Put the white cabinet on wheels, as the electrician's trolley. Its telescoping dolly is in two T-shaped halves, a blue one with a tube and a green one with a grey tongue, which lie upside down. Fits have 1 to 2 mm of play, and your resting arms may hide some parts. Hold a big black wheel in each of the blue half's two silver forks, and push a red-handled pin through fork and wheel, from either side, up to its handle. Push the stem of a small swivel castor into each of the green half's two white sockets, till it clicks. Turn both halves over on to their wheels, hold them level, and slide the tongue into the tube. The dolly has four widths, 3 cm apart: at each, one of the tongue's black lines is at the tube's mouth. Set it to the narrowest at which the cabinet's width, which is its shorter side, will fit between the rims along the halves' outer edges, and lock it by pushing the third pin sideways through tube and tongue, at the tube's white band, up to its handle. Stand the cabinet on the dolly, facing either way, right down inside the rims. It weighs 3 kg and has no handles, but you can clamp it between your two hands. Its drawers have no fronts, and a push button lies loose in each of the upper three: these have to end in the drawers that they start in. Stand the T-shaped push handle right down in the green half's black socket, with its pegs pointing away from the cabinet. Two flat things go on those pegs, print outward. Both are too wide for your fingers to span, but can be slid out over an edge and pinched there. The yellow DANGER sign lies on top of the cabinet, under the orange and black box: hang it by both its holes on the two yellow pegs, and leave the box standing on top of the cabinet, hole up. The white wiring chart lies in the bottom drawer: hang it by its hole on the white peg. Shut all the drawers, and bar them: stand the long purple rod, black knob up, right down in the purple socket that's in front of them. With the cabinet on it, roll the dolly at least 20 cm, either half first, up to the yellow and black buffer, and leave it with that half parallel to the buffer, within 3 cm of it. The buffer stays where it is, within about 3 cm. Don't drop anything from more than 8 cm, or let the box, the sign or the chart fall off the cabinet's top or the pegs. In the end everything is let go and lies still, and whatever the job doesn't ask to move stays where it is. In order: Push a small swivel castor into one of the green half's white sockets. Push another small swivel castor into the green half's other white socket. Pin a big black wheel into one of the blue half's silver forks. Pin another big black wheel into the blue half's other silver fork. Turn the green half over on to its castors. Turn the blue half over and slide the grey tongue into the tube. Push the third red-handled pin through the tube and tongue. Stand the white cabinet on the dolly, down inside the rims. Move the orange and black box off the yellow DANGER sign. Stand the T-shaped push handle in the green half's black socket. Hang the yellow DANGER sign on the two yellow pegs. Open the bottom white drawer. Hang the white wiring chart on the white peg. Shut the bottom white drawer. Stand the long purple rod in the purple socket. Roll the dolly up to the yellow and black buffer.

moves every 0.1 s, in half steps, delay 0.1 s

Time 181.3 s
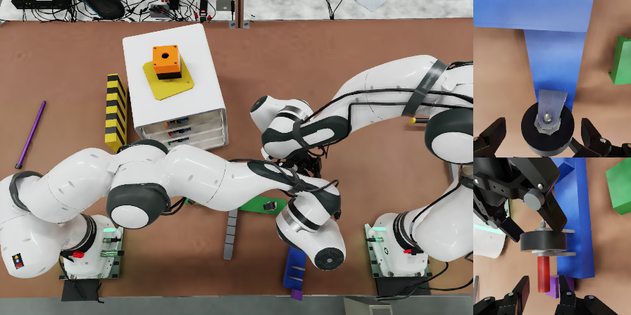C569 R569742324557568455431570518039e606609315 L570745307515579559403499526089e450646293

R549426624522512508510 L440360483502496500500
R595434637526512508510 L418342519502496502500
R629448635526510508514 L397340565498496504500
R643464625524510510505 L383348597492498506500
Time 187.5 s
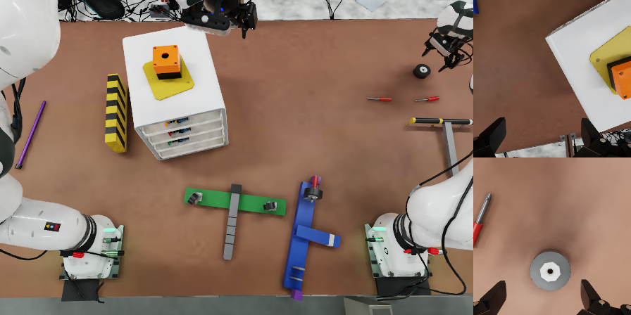C569 R704746448499600499448500585089e664633344 L496636384505597522403499525089e396599303

R506560516
R506552518
R506544520502500498500
R506538520
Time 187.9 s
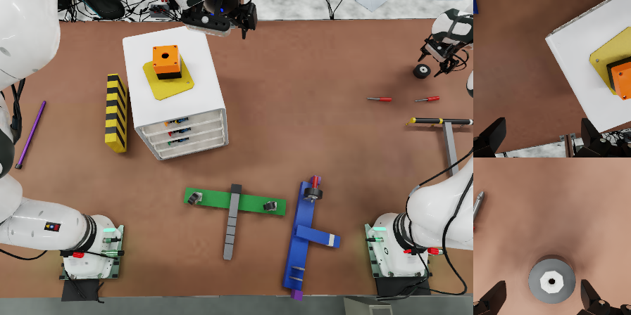C569 R704752447499600499448501585089e664636345 L496636384505597522403499525089e396599303

R508536522
R508534524
R508536526
R508532528
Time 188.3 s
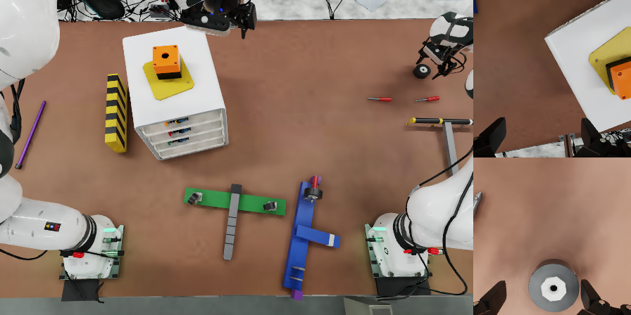C569 R703755446499600498448501585089e664637345 L495636384505597522403499525089e396599302

R508526528
R510522528
R510518528506500496500
R510518528506500496460
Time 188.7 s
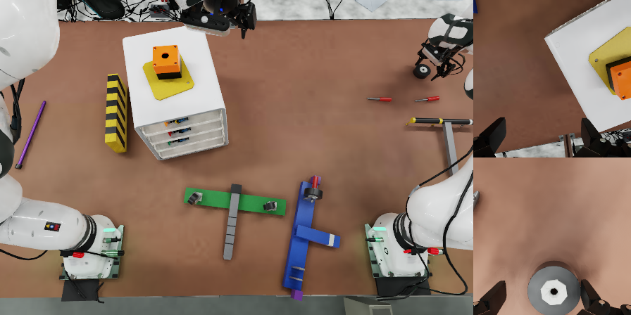C569 R703757446499600498448501585089e664638346 L495636384505597522403499525089e396599303

R508518528504500496460
R508518522502500498460
R504520512500500498460
R504530500498500500460
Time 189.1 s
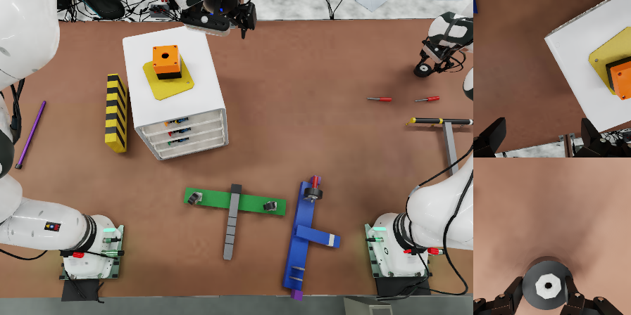C569 R704755450500600501448499585051e664638346 L495636384505597522403499525089e396599303

R502532498498500500460
R502532498498500500460
R502532498498500500460
R502532498
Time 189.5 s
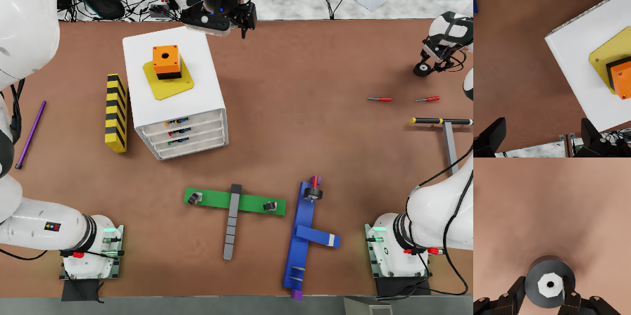C569 R704755450500600501448499585048e664638346 L495636384505597522403499525089e396599303

R502532498
R502532498
R502532498
R502532498
R502532498
R502532498
R502532498
R502532498
R502532498
R502532498
R502532498
R502504498
R502474498
R466440480
R430406461
R383396437
R347396409
R325412388
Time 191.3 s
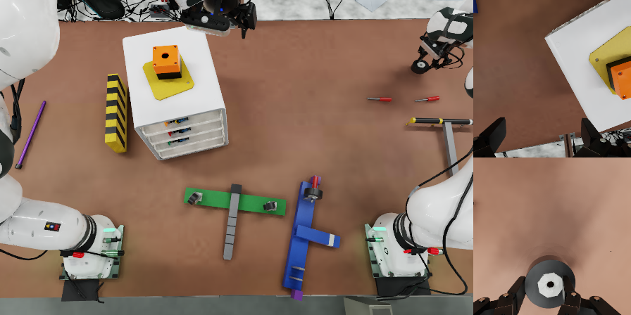C569 R696748449500600501447499585048e660632343 L495636384505597522403499525089e396599303

R323430376
R327446372
R335456372
R339462375
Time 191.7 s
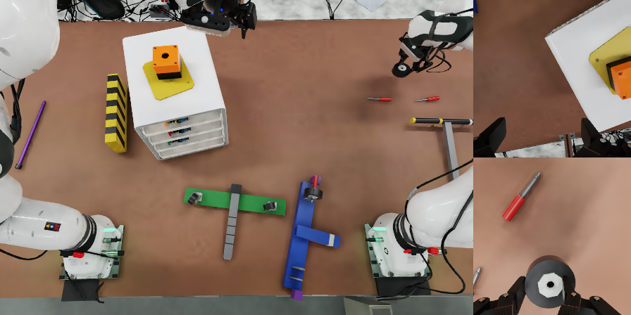C569 R669741437498600499448499585048e650616334 L495636384505597522403499525089e396599303

R341464379
R343464383502500494490
R345464385504500494490
R347466387504500494490
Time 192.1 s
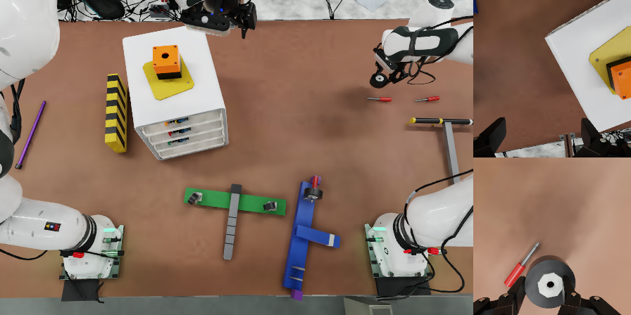C569 R642739423498600498448500585048e642607324 L495636384505597522403499525089e396599302

R349466389504500494490
R351468391506500496490
R353470393506500496490
R355472395506500494490
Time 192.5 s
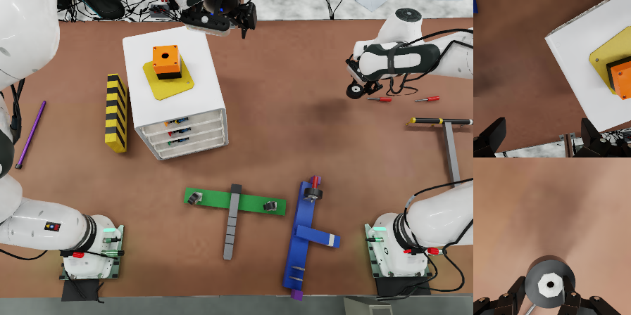C569 R616738410498600498448501585048e635602316 L495636384505597522403499525089e396599302

R355474395506500494490
R357476399506500494490
R357476401508500496490
R361480405508500496490
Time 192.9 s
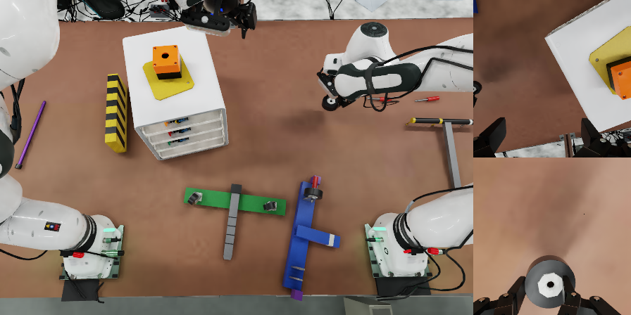C569 R590738396498600497448501585048e629600310 L495636384505597522403499525089e396599302

R361482407508500496490
R361486409508500496490
R361492413508498496490
R359504417506498496490
